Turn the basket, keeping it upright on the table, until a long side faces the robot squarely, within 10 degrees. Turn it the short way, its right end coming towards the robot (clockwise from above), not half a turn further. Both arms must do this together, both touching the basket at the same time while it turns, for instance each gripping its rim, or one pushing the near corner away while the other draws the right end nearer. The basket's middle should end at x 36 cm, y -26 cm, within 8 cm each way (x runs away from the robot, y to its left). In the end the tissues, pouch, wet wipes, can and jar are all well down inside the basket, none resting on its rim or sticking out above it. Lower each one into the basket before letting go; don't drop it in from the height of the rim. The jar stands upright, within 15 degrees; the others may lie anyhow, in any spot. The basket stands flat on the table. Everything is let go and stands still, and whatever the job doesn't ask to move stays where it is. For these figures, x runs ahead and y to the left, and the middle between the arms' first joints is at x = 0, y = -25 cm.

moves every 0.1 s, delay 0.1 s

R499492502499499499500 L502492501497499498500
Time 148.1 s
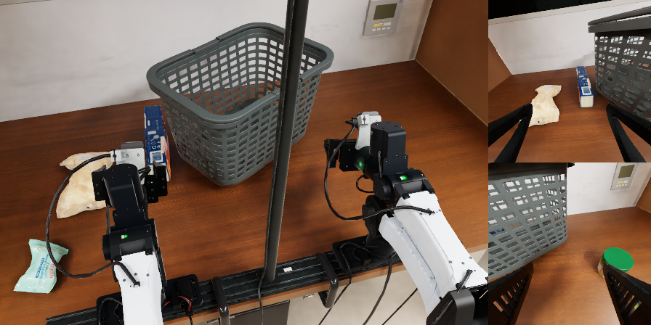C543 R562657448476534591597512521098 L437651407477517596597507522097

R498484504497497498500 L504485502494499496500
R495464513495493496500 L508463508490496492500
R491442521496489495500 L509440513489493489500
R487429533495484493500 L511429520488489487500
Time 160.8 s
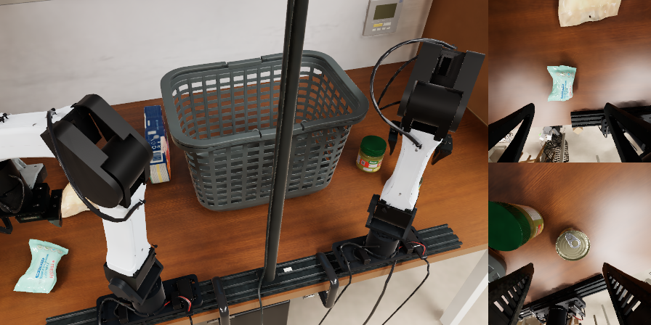C543 R608678444498600502594503467097 L393660374501599514598497519092

R505503496 L498523489496509499500
R505502496 L501511493498506498500
R504502496 L500503496499504499500
R504502497 L500502497499503499500
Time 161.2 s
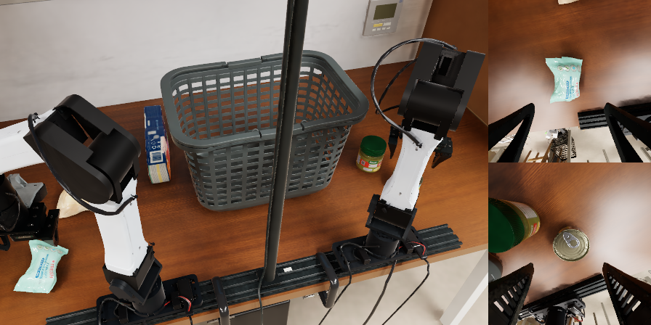C543 R609679443498600501594502467097 L391667370503599511599496512092

R504501497 L500502497
R503501498 L500502497
L500501498
hold
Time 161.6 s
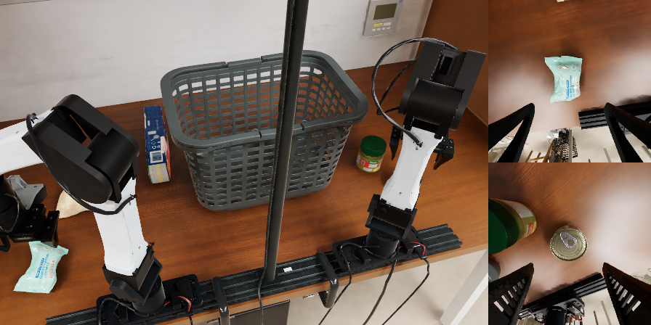C543 R610680443499600500594501466097 L391668370503599510599496511092

hold
hold
R500512503 L498509500
R501524507500499500500 L497518500
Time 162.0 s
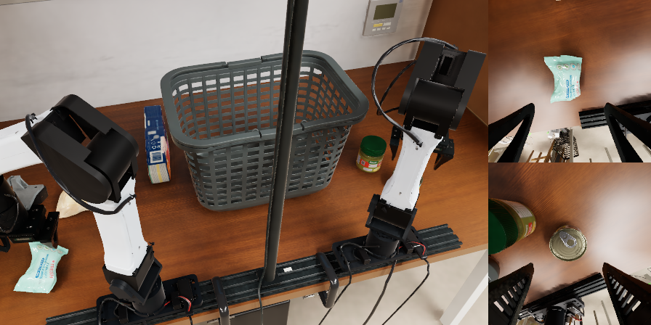C543 R610680443499600501594501466097 L391668370503599510599496510092

R499539504 L496533500500501500500
R497546500 L499543499
R496539497 L502543500
R496530496 L505539500
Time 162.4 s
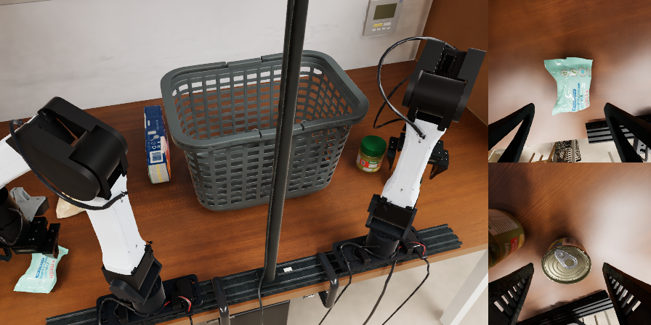C543 R611692445499600501594501466097 L389679370501599510600498509092

R497516498 L504528501
R497507499 L504522502
R498502500 L503512502
R498501501 L503506502
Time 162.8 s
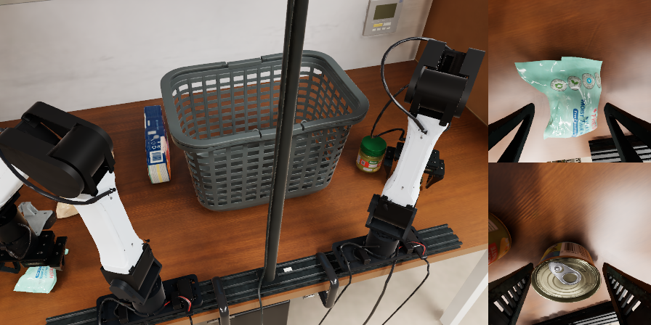C543 R611698444499600499594501466097 L389688370503599510599496509092

R498501501 L502502502
R498501501 L502502502
R498501500 L502502502
R498501500 L502502501
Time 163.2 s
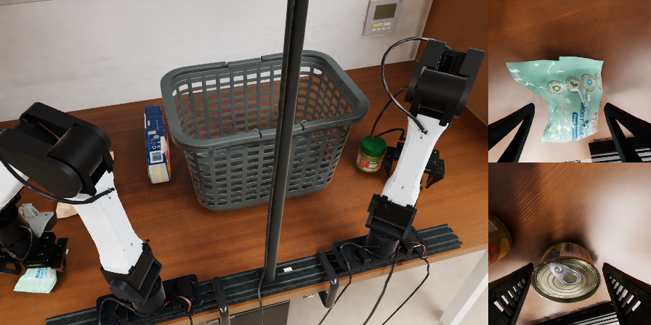C543 R611698444499600500594501466097 L389689370503599510599496509092

R498501500
hold
hold
hold
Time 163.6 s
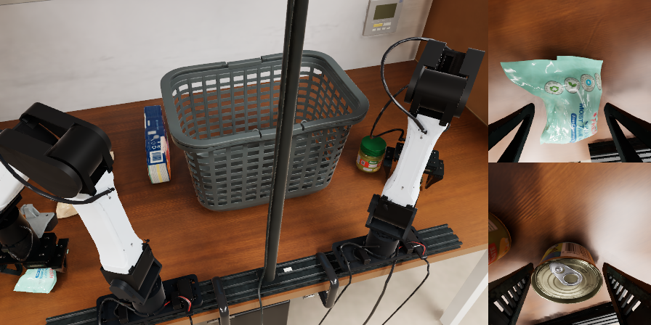C543 R610698444499600500594501466097 L390690370503599510599496509092

hold
R499500500500499500460 L500500501500500500460
R499499500500500500460 L500499501500500500460
R500499500500500500460 L500499501500500500460
R500499500500500500460 L500499500500500500460
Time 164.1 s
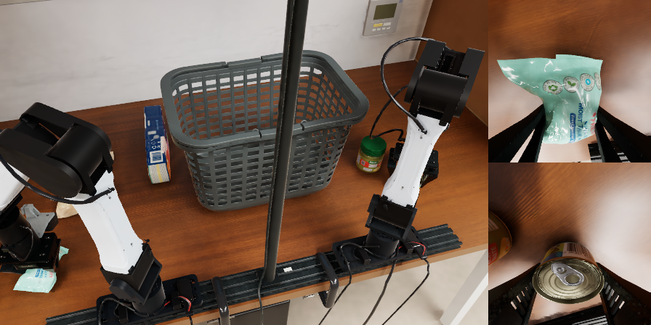C543 R610698444499600499594501466074 L390690370503599510600496509057

R500489500500500500460 L500499500500499500460
R501479501501500500460 L500499500500499500460
R500458506503498499490 L500487500
R503438516507496497490 L500476501
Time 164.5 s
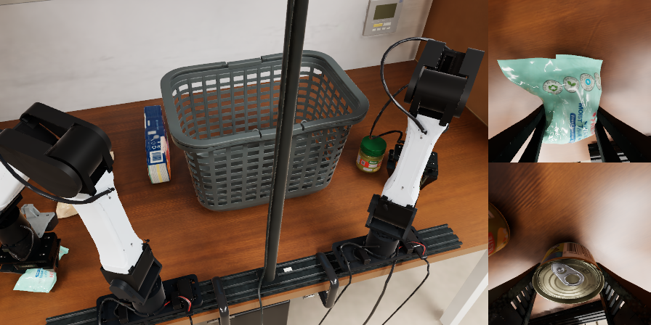C543 R608697441496600494594502466074 L390690370503599510599496509057

R503425527514493495490 L502453509502503502490
R500423528516490494490 L499432519504505506490
R495433522514489495490 L505423530507508509490
R493442519513489496490 L514427537510510509490
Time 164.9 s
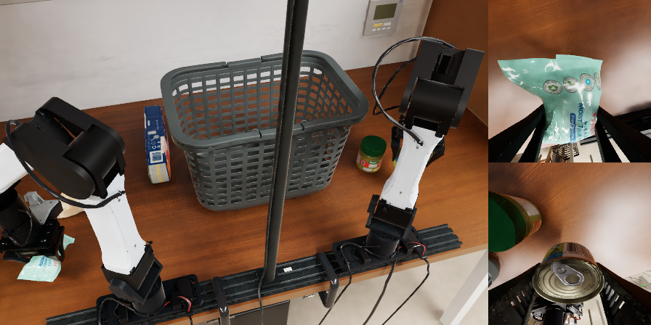C543 R607675445499600501597501474074 L395675373508599508600491503057

R496461515511492498490 L520440535510509507490
R499474512509495499490 L519449531510507506490
R500482509507497499490 L509465521508503504490
R500484509506498500490 L502477513507500503490
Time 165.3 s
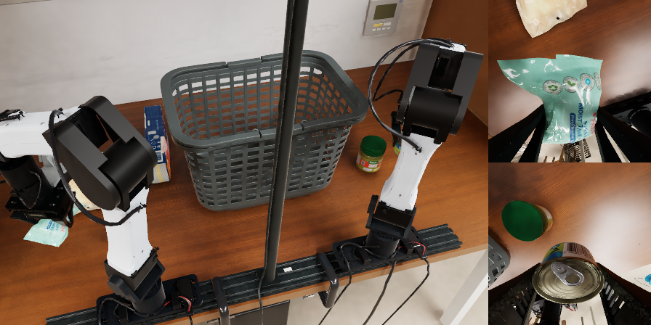C543 R605669447501600504598500480074 L403660382506599512600495492057

R500484509506499500490 L498485508505499503490
R500484509506499500490 L498487506505500503490
R500487507506499500490 L498487506505500503490
R499491504504499500490 L498487505505500503490
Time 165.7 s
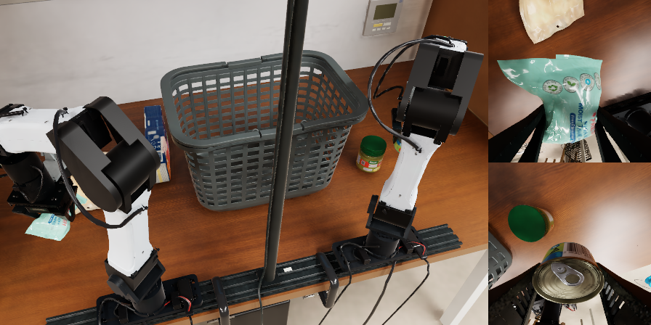C543 R605666449501600508598501481074 L403660383505599514600496493057

R500495502 L497488505504500502490
L498492503
L499497501
hold
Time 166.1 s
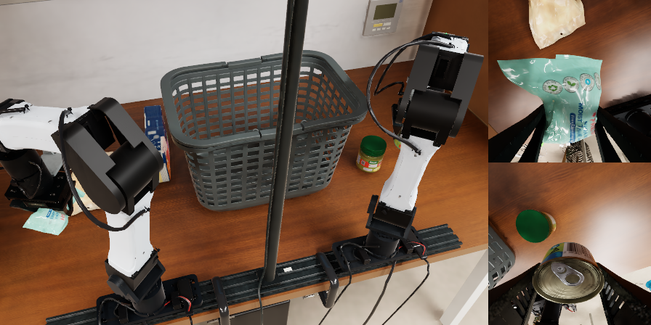C543 R605665450501600510598501482074 L402657384503599517600498493057

hold
hold
hold
hold
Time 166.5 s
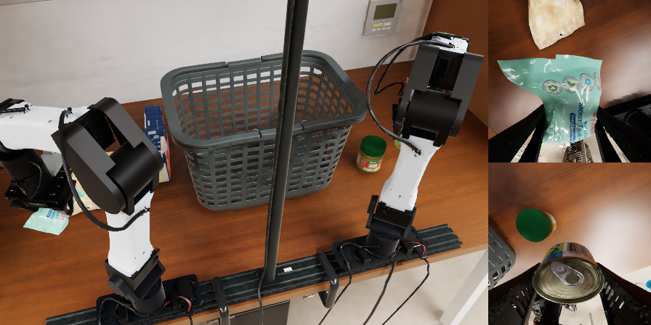C543 R605665449500600509598501482074 L402657384504598517600498492057

L506492505501502501490
L512485510502504501490
L523470521504508502490
L532460528506510501490
L540452534508512501490
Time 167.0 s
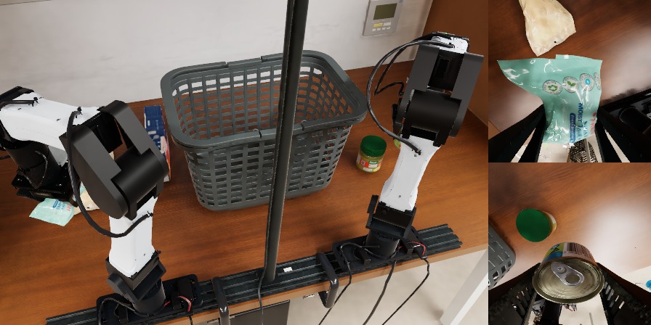C543 R605665449500600509598501482074 L409648389505598519598499482057

L544449536510512501490
L547449536510512501490
L549450535510512500490
L552453533509512499490
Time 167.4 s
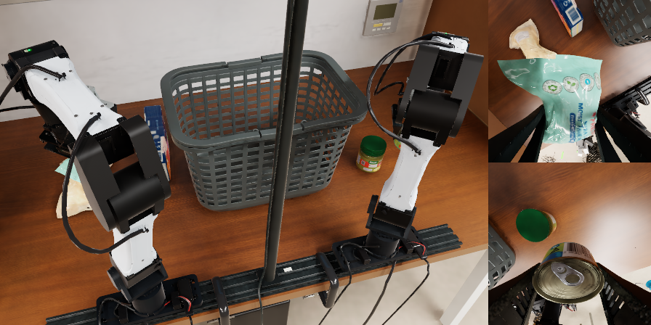C543 R605665449500600509598501482074 L426630402507596528593504463057

L554455533509512499490
L554463532507511498490
L553470531505511498490
L555480530502511498490
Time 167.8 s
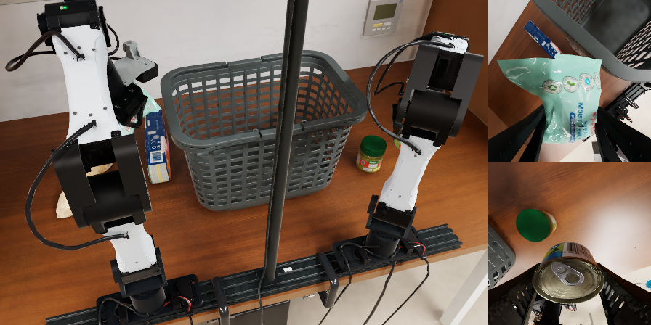C543 R605665449500600509598501482074 L443615411512592538584511447057

L557484530501511500490
L558494530499511502490
L558501530498511503490
L554518530495510505490
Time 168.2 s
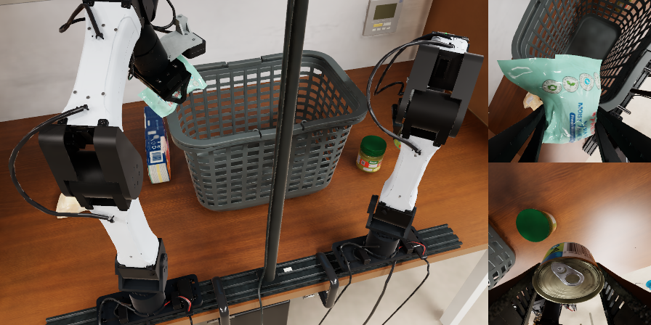C543 R605665449500600509598501482074 L465607421522590538571512431057

L551531531494511507490
L542550530492511508490
L535564528491512509490
L525578520489512511490
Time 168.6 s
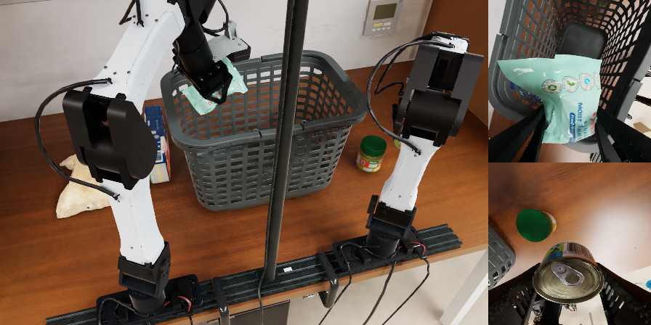C543 R605665449500600509598501482074 L483615431525592530559510420057

L519587515487513512490
L509590510487513512490
L502591507488513512490
L490592501488513512490
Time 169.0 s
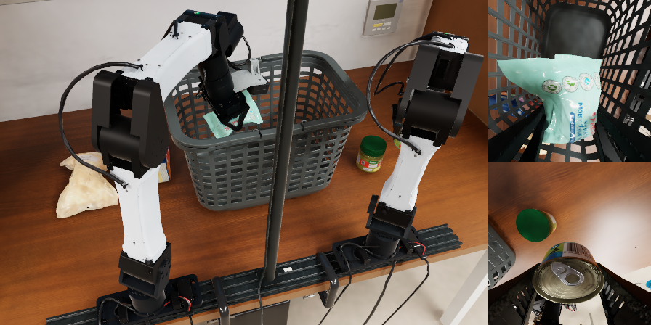C543 R605665449500600509598501482074 L491642437521596516547504412057

L481593497488514512490
L476586493489512511490
L473579493491510510490
L477565492493507509490
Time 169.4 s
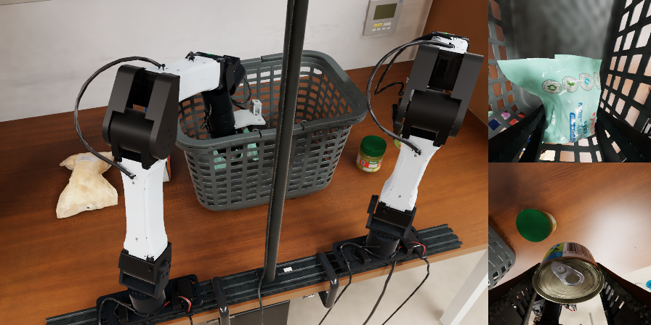C543 R605665449500600509598501482074 L488666438516599505536499407057

L483555492494506507490
L487544492495504506490
L488538493496502505490
L489530493496501505490
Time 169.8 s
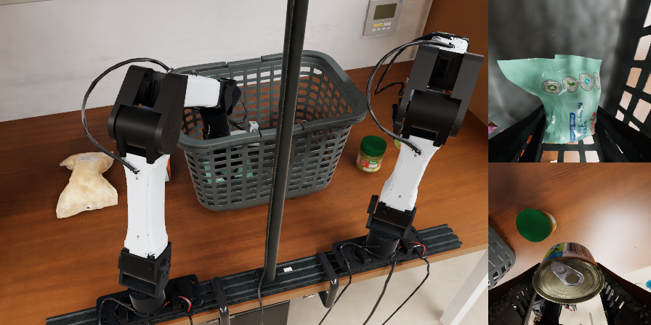C543 R605665449500600509598501482074 L487677437514599503532498405057

L489524493495500505490
L489520493496500505490
L490519494496500505490
L489518494496500505490
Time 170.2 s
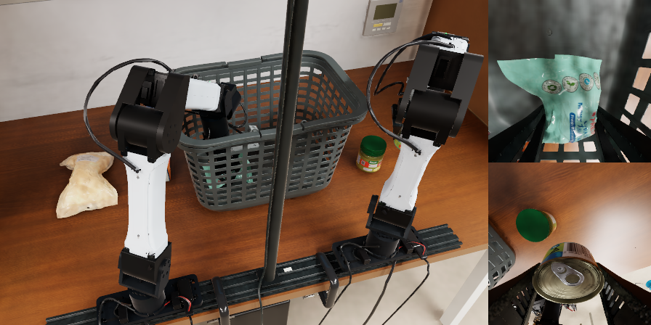C543 R605665449500600509598501482074 L487679437514599502532498405057

L490518494496500505490
L491515495497500504490
L494509497
L497503499
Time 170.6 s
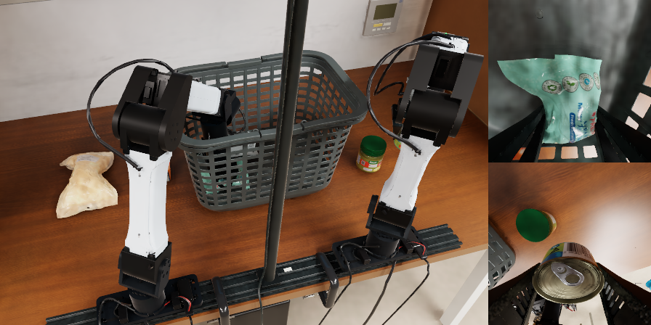C543 R605665449500600509598501482074 L485682436511599499532496405057

L499502499
L499502499
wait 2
R495490502502498499490 L499501499500500500518
R491479504503495499490 L499501499500500500518
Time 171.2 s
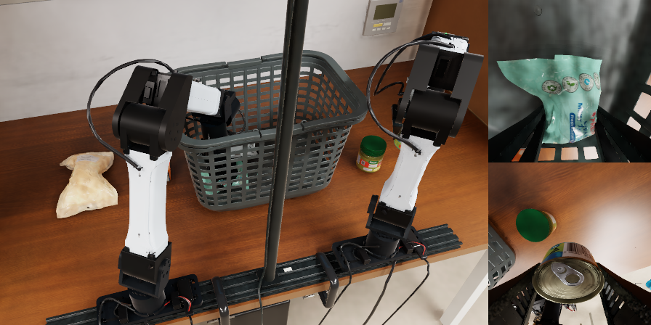C543 R605665449500600509598501482074 L484683436510599499532496405058

R483458510507489497490 L499489499500500500515
R477441515512484496490 L501475501
R470427517516480495490 L501452504
R466422515518478495490 L503430512505500497500
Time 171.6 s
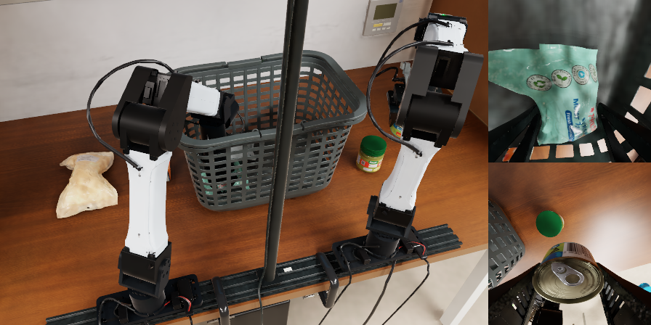C543 R599652452501599512600500492074 L483683433508600494532492406073

R458426513517476496490 L502411521511495495500
R454431511516475497490 L501402524516491493500
R445443507514474498490 L496402522517487492500
R439453505513473499490 L492404519517483492500
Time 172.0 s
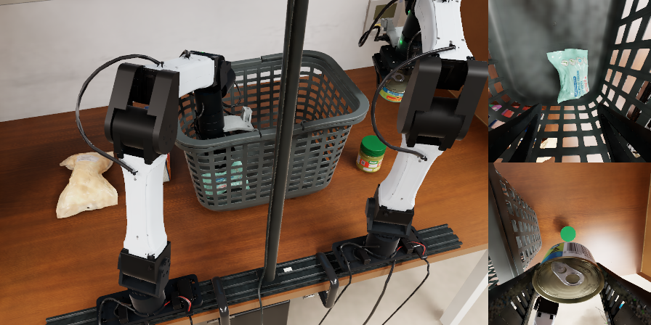C543 R585627457500596529598494517074 L481660436508600498536495407073

R431473500508472499490 L486409516517480491500
R428486497504473499490 L481413513516479490500
R429506493498475497490 L470419509515477490500
R434518493494477496490 L463425507515475489500
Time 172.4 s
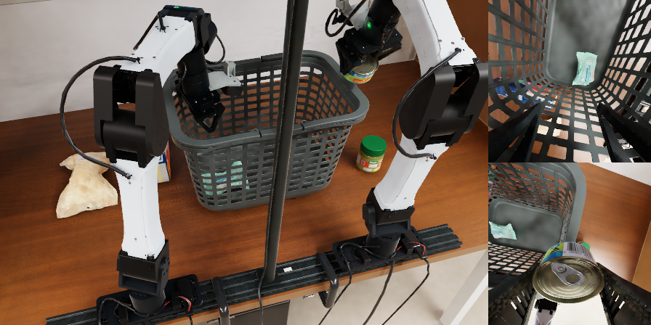C543 R555617457488593534584491553074 L471633441512598514555506417073

R442538494490479493490 L452438504513473489500
R448553496488480492490 L444448502511472489500
R457569495485481490490 L435466502508470490505
R464576494484481489490 L433479504506470491505
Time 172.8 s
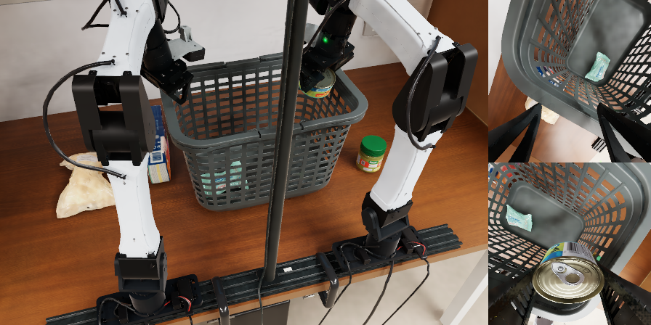C543 R536629455487597522569493572074 L453621442513596526576507435074

R469579491484480490490 L445499510504472490506
R470580489485479491490 L453514518502473490500
R468579486486479492490 L465536525498474489505
R465578483486479493490 L473553527493474488500
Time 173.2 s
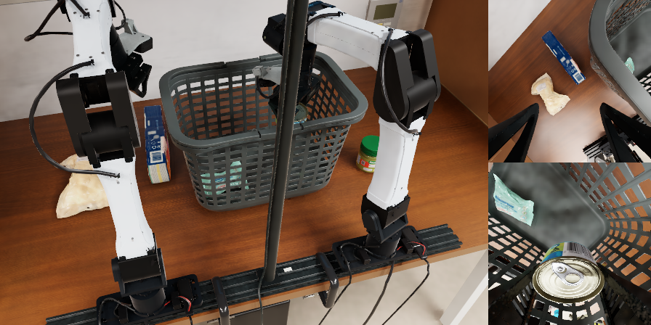C543 R523658454496600504551498586074 L428625445508594533594504466082

R468572480487482494490 L485560529491474489500
R472567478488485496490 L493561530492473489500
R483554481491490497490 L502557530491473491505
R492544483493493498490 L509554530490474493505
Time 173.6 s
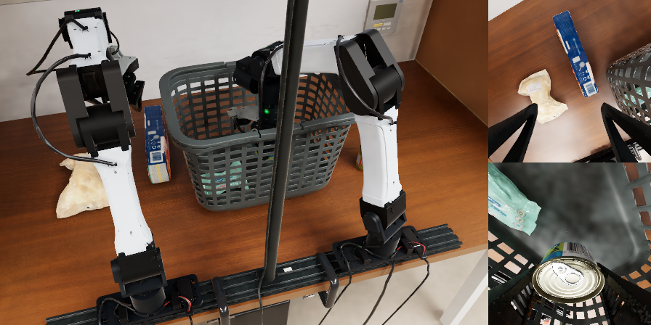C543 R512680450502600495537504593074 L422647455509596526599493490086

R499533485495496499490 L513540535490477495500
R501528486496497499490 L517523542493480496500
R502520487496497499490 L517506541495483498500
R502514487496498499490 L518500536497485499500
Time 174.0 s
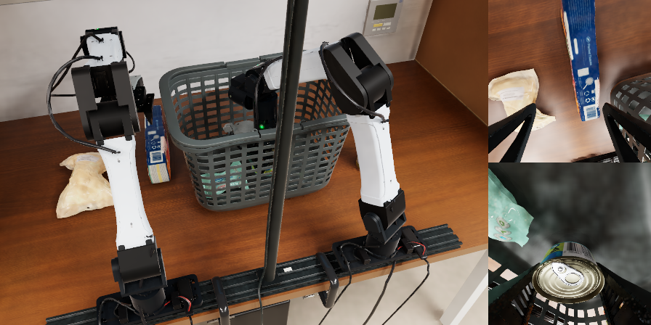C543 R511687450502600494536505593074 L426661464510598515599488509088

R502510488496498500490 L518499526498488500500
R501509488496498500490 L519501517497489500500
R501508488496498500490 L516500508498492500500
R501508489496498500490 L513502506500494500500
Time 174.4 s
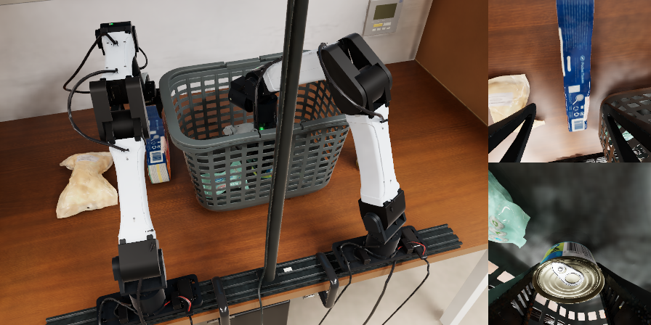C543 R511688449502600493535506593074 L430664471510599509597488519088

R501506491497498500490 L510498502501496500500
R500504494 L508496501501497500500
R500502497 L507490501
L507485502503498501500
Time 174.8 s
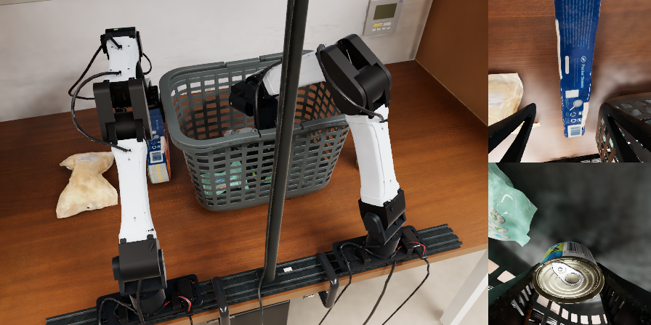C543 R512690446503600490534508594074 L431668471511599506597488523088

L507485502503499501500
L507485502503499501500
L506485502503499501500
L504486502503499501500
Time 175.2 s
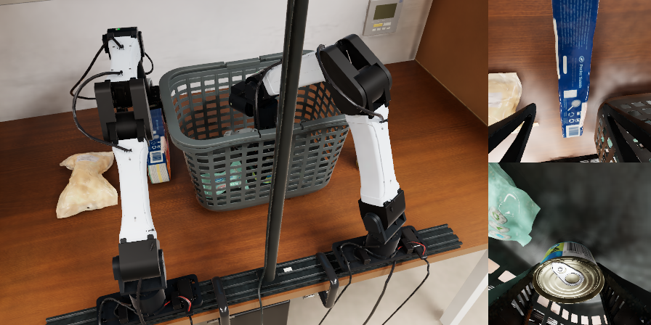C543 R512690446503599490534508594074 L432668471510599506596489524088

L501486502503499501500
L499487502503500501500
L499491502
L500496500
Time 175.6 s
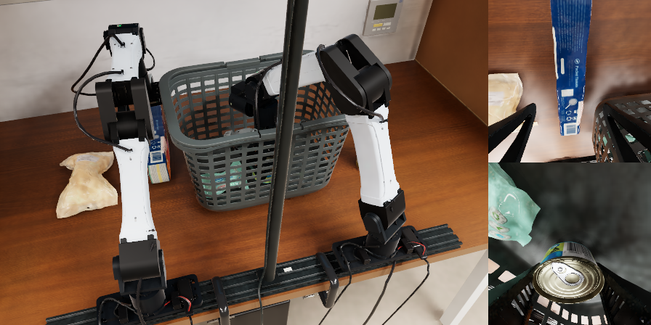C543 R512690446503599490534508594074 L433665472509599509596489524088

hold
L500502499
L500503499
L500503500
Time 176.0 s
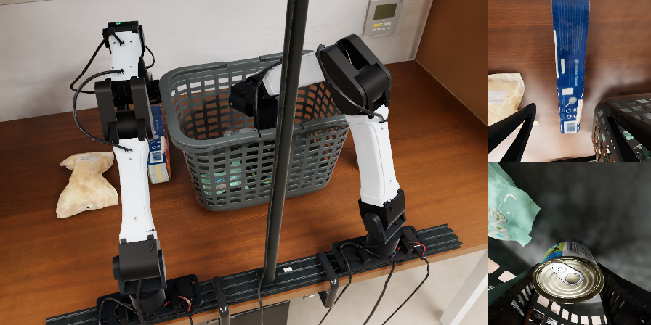C543 R512690446502599490534508594074 L433663472509599510596489524088

L500503500
L500503499
L500503499
L500503499
L500503499
L500502500
L500503499
L500502500
L500502500
R500500500500500500518 L501511499
R500500500500500500518 L502520499
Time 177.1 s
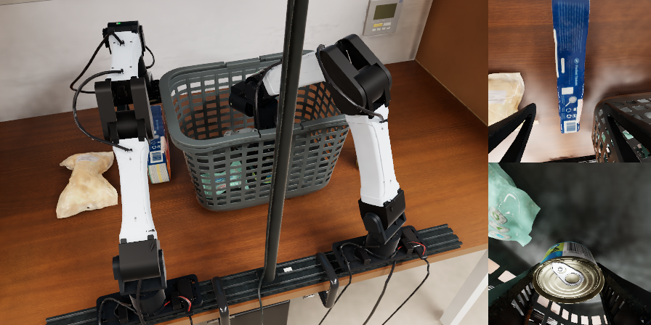C543 R512690446502599490534508594076 L433665471509599509596489524088

R500488501500500500516 L504531499
R499477501 L505535498501499500500
R498454505 L505531499
R494433511504501503500 L504526498
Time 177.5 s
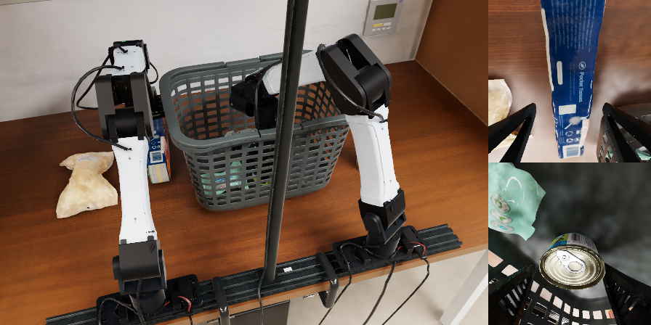C543 R514687444507599486534511593091 L434679471509599508596489524088

R501418517510506507500 L503518500
R511411522515510510500 L502513501
R524409523518515511500 L502506502
R533411524520519511500 L502501501
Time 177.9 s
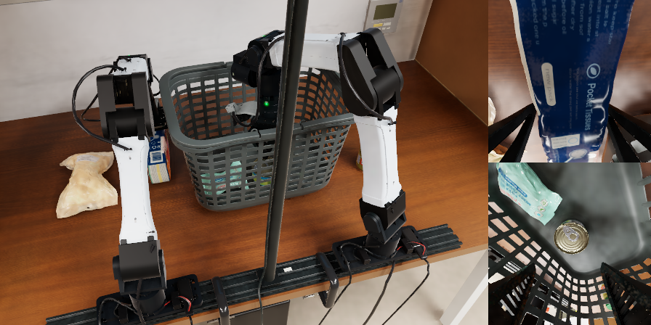C543 R515666447502600490537508592091 L435684471509599508597489524088

R540416522520521510500
R545419520520522509500
R553426520519523508500
R559433520518524508500
